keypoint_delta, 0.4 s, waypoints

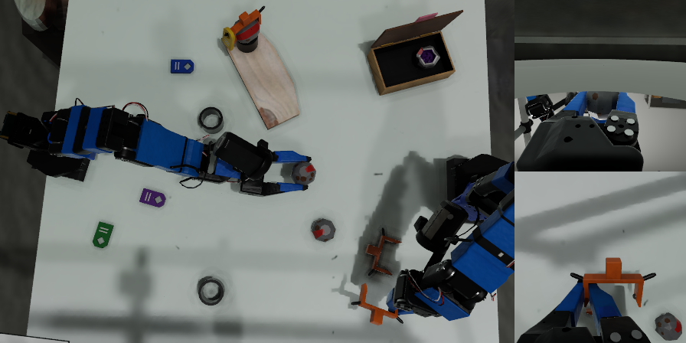R 192 645 -86, -22 93 -30, -93 -11 35, 4. L 67 667 104, 98 13 -16, 16 1 99, 36. Camera 722, 0 99 16, 100 0 0

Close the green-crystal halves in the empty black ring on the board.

R499499500498500502506501499 L477468515481554477495555548
